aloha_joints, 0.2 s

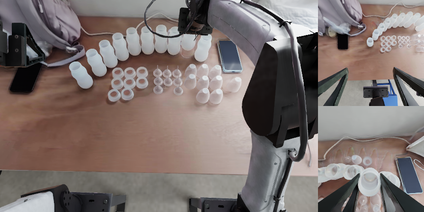R joints 16 125 108 -35 11 16, 559 -103 136, 64 -2 -77, -6 -100 -2, 43. L joints 14 77 97 -84 7 11, 273 277 304, 46 -1 -89, 1 -100 2, 98. Camera 50 -10 564, 43 2 -90, 4 -100 -1
[0.241, 1.343, 1.700, -1.463, 0.123, 0.198, 1.00, 0.280, 2.181, 1.885, -0.603, 0.195, 0.278, 0.44]

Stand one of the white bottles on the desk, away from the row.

[0.241, 1.343, 1.700, -1.463, 0.123, 0.198, 1.00, 0.279, 2.038, 1.875, -0.603, 0.192, 0.281, 0.18]
